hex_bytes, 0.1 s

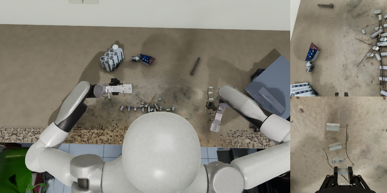R 375 1138 373, 3 99 11, -97 1 25, 23. L -127 1074 479, 42 79 45, 8 47 -88, 12. Camera 1220, 1 93 36, 100 -1 0

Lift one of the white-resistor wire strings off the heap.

7F27628707F57F67C6FFF89488E8867627BE93FD31
